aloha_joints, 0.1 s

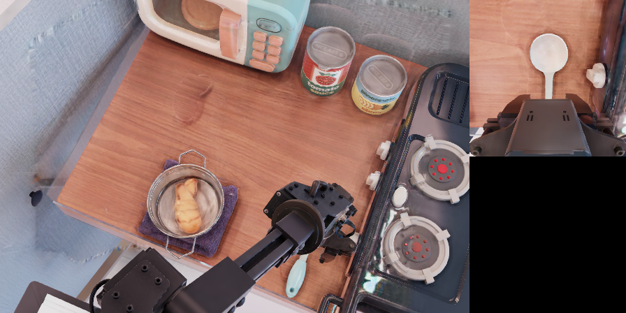R joints -20 11 33 1 45 -23, 254 -91 40, -1 0 -100, 3 -100 0, 37. Camera 63 -71 767, 34 14 -93, 38 -92 0
[-0.345, 0.196, 0.577, 0.012, 0.786, -0.396, 0.72]

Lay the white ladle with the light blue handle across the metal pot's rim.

[-0.348, 0.199, 0.569, 0.017, 0.783, -0.403, 0.71]
